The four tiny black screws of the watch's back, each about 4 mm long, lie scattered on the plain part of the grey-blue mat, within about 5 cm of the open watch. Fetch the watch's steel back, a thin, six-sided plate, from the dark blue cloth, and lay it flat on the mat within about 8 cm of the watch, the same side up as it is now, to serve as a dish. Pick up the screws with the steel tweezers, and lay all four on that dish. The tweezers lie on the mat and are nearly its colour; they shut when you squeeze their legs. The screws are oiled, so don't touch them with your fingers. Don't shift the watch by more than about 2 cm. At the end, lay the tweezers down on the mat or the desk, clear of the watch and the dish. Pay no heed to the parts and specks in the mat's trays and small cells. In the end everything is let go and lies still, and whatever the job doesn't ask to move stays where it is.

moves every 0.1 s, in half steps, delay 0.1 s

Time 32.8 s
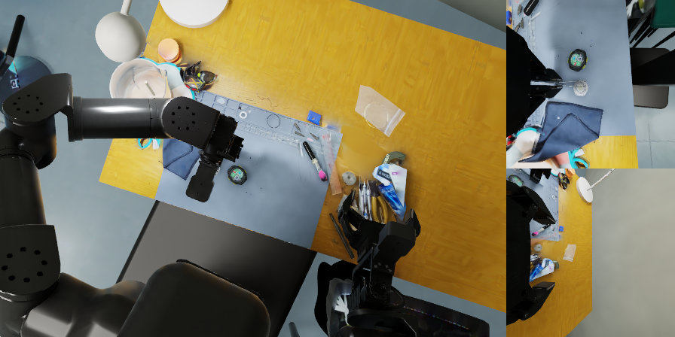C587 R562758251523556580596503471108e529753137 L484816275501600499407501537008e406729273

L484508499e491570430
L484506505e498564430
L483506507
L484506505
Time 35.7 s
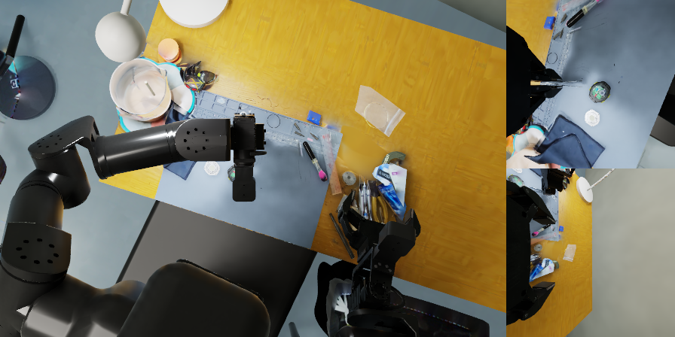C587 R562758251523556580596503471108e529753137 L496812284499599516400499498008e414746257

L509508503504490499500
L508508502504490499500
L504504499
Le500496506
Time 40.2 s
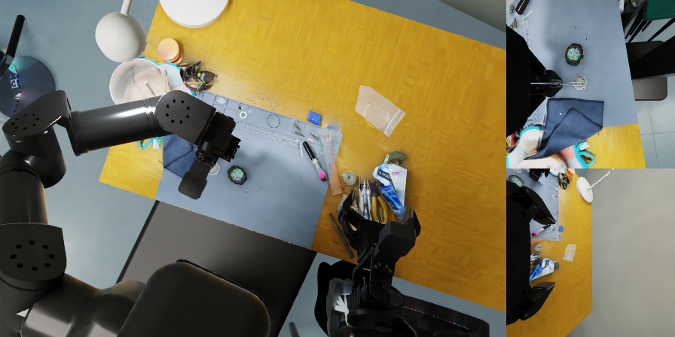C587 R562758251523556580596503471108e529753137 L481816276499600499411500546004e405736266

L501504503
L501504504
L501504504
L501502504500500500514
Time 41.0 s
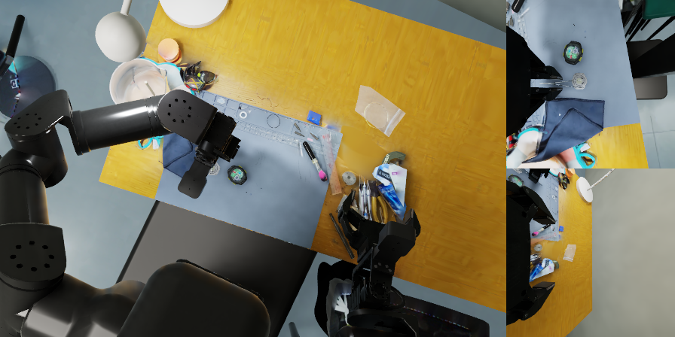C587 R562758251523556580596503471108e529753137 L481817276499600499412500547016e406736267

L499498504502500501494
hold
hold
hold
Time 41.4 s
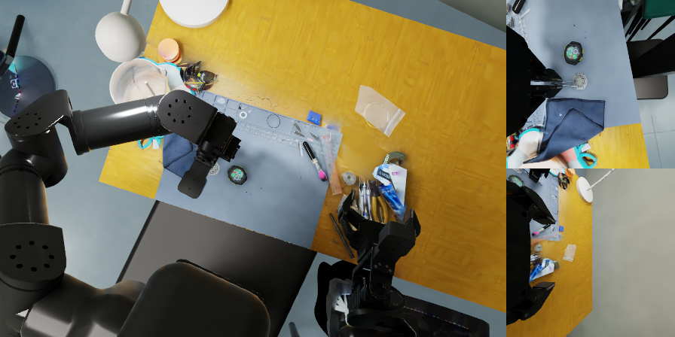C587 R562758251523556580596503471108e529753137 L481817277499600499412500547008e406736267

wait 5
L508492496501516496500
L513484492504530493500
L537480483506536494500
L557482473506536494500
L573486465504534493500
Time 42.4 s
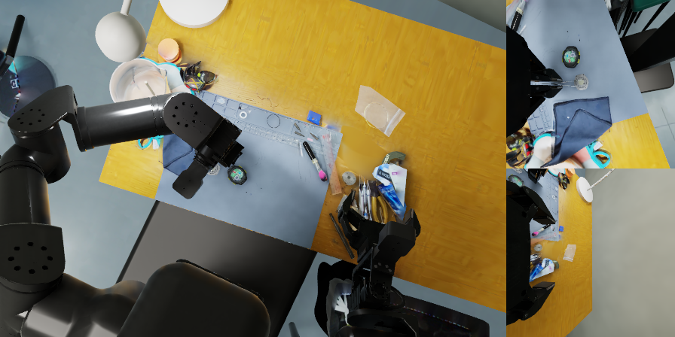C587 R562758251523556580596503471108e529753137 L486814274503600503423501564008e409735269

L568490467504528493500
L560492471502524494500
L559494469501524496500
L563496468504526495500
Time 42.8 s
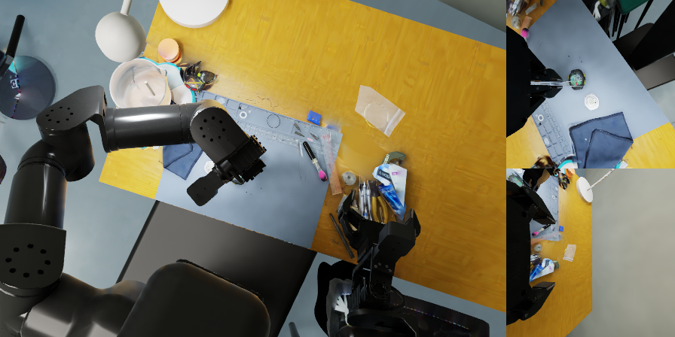C587 R562758251523556580596503471108e529753137 L499812268508600504437502578008e420736270

L559496469504524495500
L551498473503522497500
L544500476503520497500
L537500478503518497500
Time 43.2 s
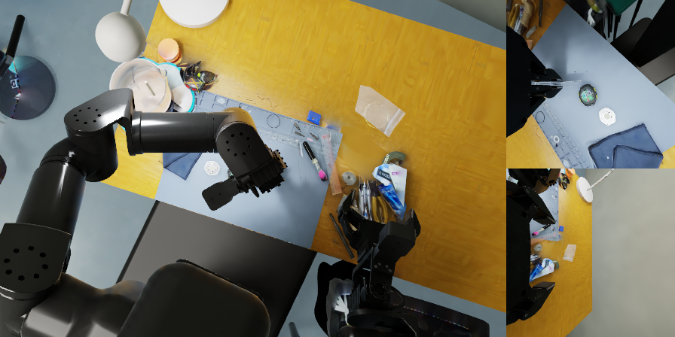C587 R562758251523556580596503471108e529753137 L510812262512599505451502587008e431735269

L529502482501514498500
L522502484501512498500
L516504489503512499500
L513504487503512499500
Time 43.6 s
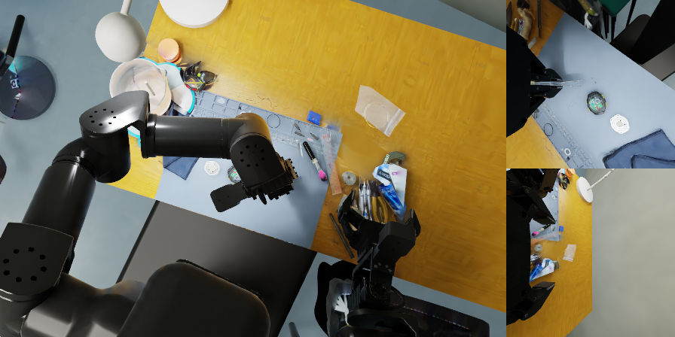C587 R562758251523556580596503471108e529753137 L516812260515599505459501591008e436735269

L512504489501512498500
L509504490501512498500
L509504490501510498500
L510504489501510498500
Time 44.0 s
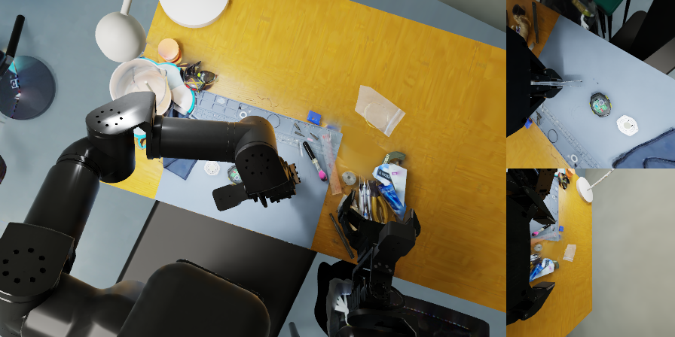C587 R562758251523556580596503471108e529753137 L518813258517598505467500595008e439734269

L508502490503510499500
L504500493501506498500
L502500494e504492506
Le504492506
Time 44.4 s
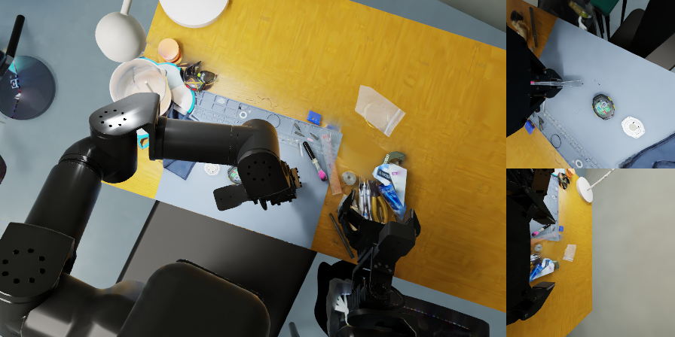C587 R562758251523556580596503471108e529753137 L519814256518598505472500596008e440734269

hold
hold
hold
L500502500
L500504500
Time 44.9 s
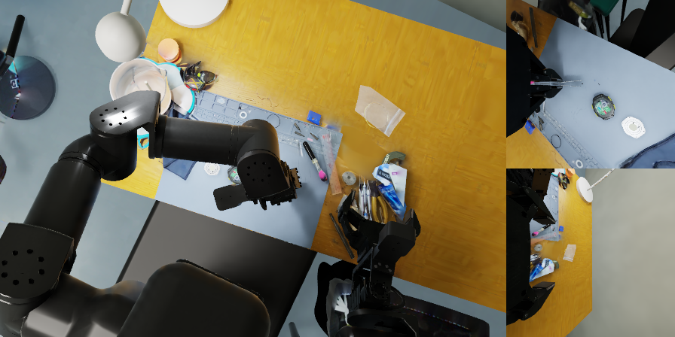C587 R562758251523556580596503471108e529753137 L519814256519598505472500596008e440733269

L499506502
L500508500
L500508500
L501508498
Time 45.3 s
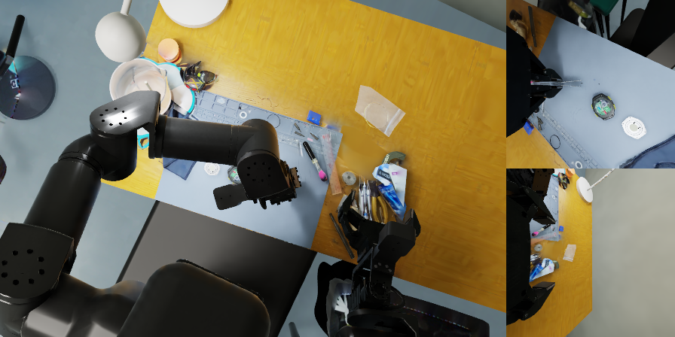C587 R562758251523556580596503471108e529753137 L519815257519598505472500596008e440733269

L501506498499500502491
L501504496499500502491
L501502496500500500495
L501502496500500500495
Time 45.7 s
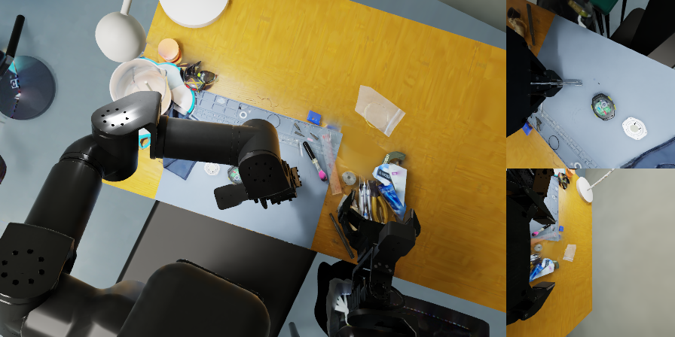C587 R562758251523556580596503471108e529753137 L519815257518598505472500596005e441733269

L501502498500500500495
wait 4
L498496506497488503495
L496494511495474509495
L468488513495470509495
L443484507496470507495
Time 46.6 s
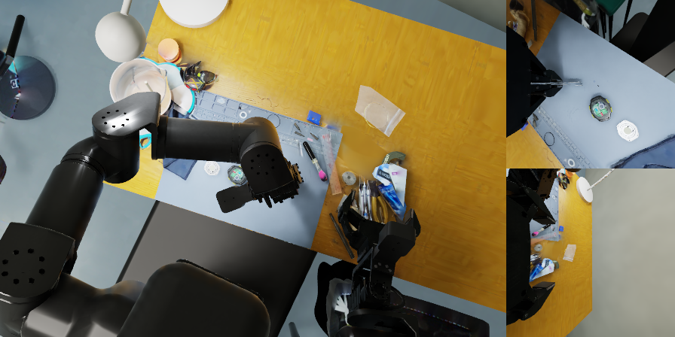C587 R562758251523556580596503471108e529753137 L518814258514599505461501592005e440734268

L452492505496480505495
L456494507497486503495
L441494514496482505495
L425498522496480507495
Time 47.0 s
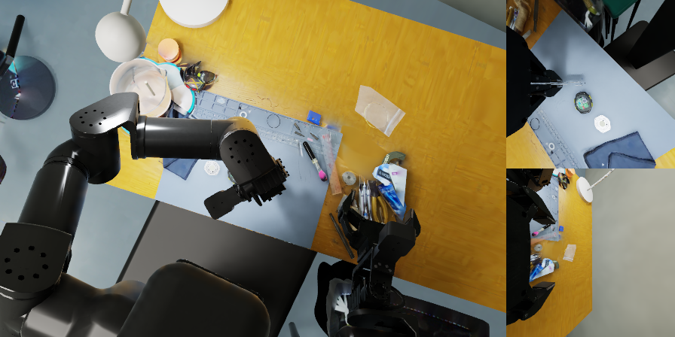C587 R562758251523556580596503471108e529753137 L507813259509600504448501585005e430736268

L453496514497488503495
L463498528499488502495
L461500542497484503495
L457504549498482506495
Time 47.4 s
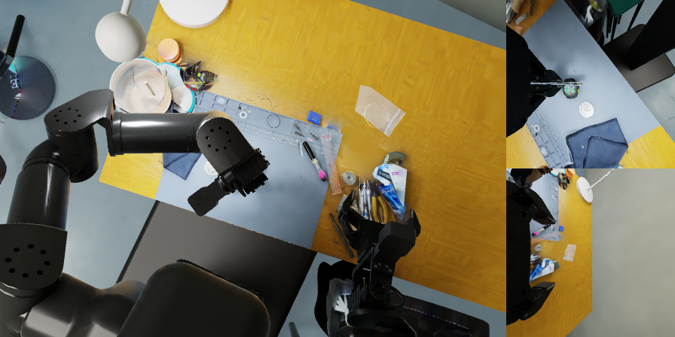C587 R562758251523556580596503471108e529753137 L497813263505600502439502579005e421736269

L467502542499486504495
L481500527499492502495
L484502524499490502495
L486504523499488504495
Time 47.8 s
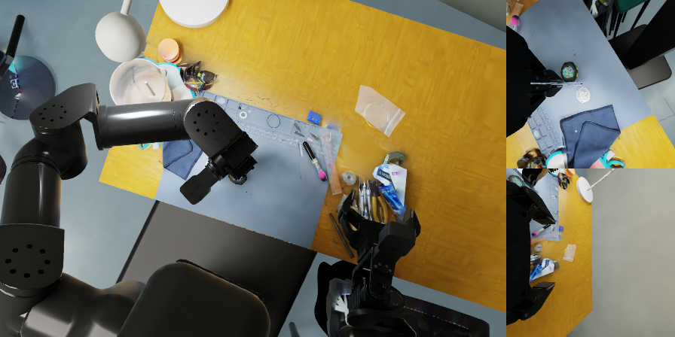C587 R562758251523556580596503471108e529753137 L491814269502600501432501573005e416735270

L484506524499488504495
L487506519499490502495
L491504516499492502495
L491504514497494501495
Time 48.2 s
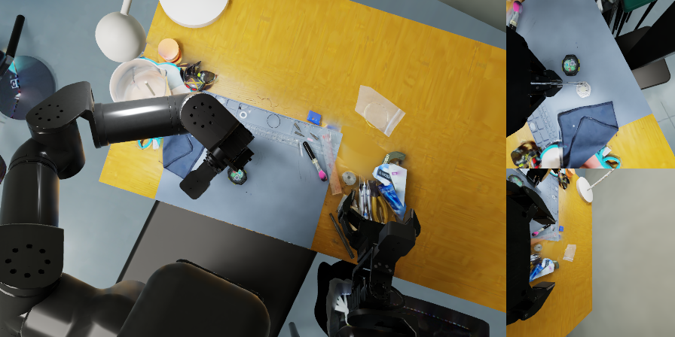C587 R562758251523556580596503471108e529753137 L489815273500600500427500568005e415734270

L493502515499494502495
L494500513
L498502508
L498504506
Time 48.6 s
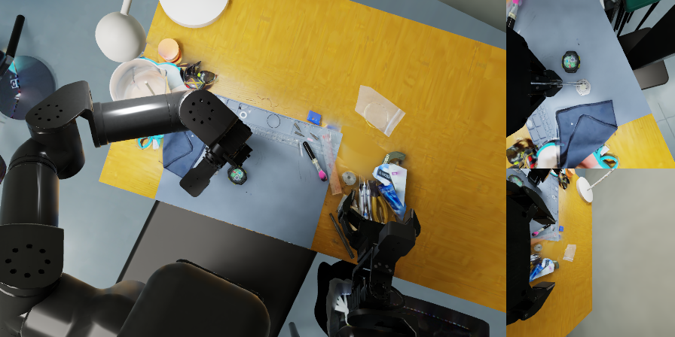C587 R562758251523556580596503471108e529753137 L488816274499600499425500566005e415734270

L499504504
L499502504
L499500502498498499514
hold
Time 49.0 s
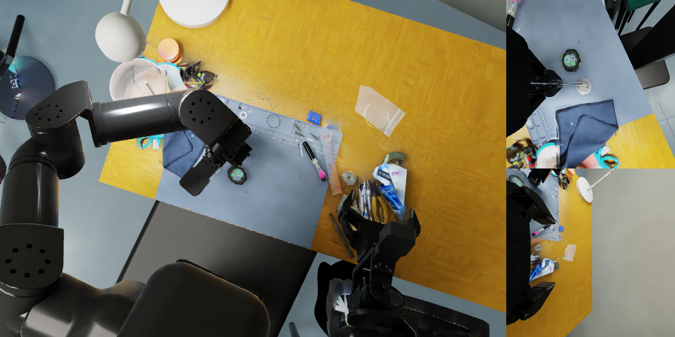C587 R562758251523556580596503471108e529753137 L487817275499600499425500566005e415734270

hold
L501498503500500500494
L501500503500500500491
L501500503500500500494
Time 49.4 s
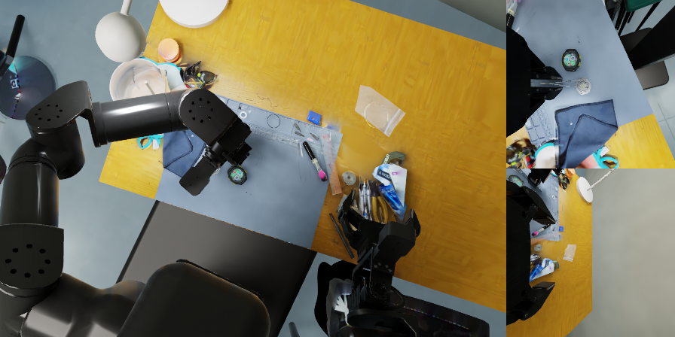C587 R562758251523556580596503471108e529753137 L487817275499600499424500565012e415734270

hold
hold
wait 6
L506492494501516496500
L513484487502532492500
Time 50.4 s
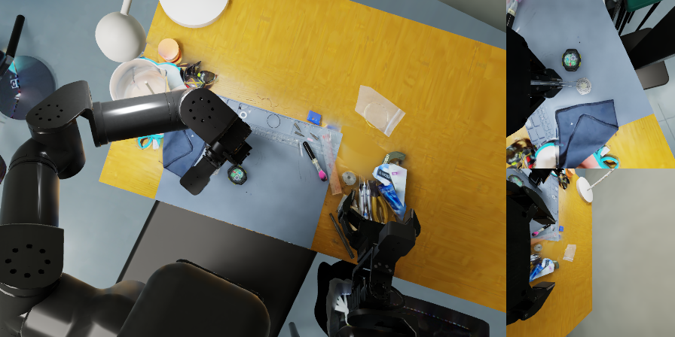C587 R562758251523556580596503471108e529753137 L487817275500600499426500567008e416734271

L522480478502538492500
L528482473502538492500
L537484466503538491500
L538484462502538492500
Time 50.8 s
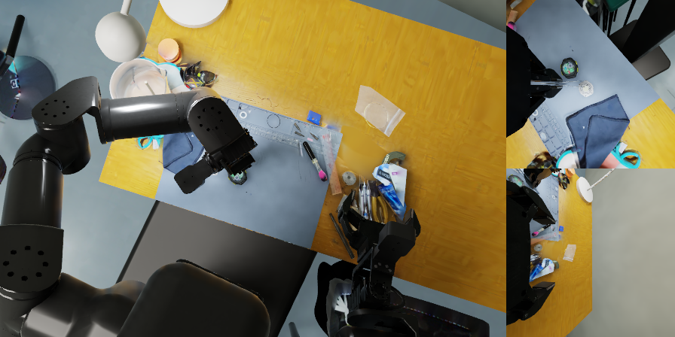C587 R562758251523556580596503471108e529753137 L492814270505600500446503584008e419732273

L543486453502538492500
L545488454503538491500
L543490451502538492500
L541492452502536492500
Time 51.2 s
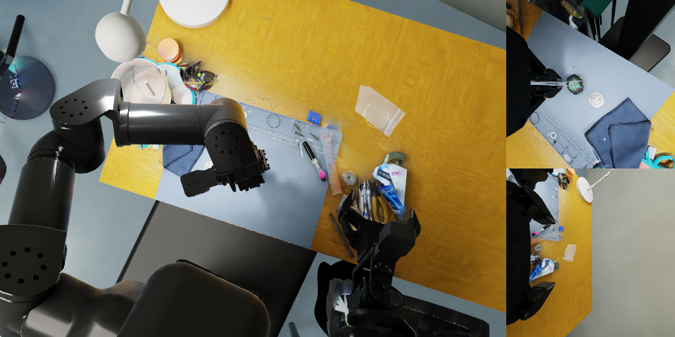C587 R562758251523556580596503471108e529753137 L501811261511599500471503596008e426732273

L525494470502522494500
L518498472501522496500
L522502471502526494500e526482511
L523500468502524494500e525480513
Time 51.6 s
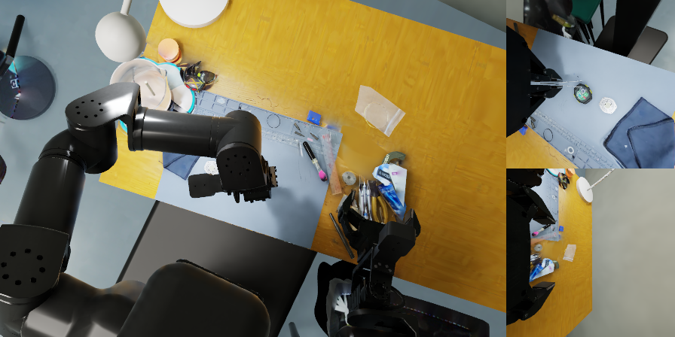C587 R562758251523556580596503471108e529753137 L506811255515599498491503599008e432731273

L513504481503522497500
L509506480501522496500
L506504481501520496500
L505504485501516496500
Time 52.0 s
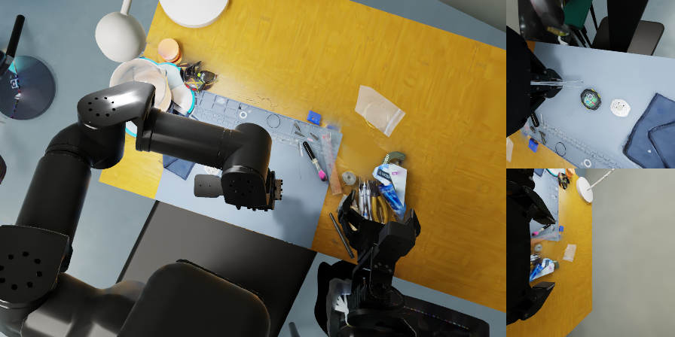C587 R562758251523556580596503471108e529753137 L510811250518598497507502600008e436728274

L503502491501508498500
L501504490501510498500e507482511
L502504488501516496500e506478513
L499504491503520497500
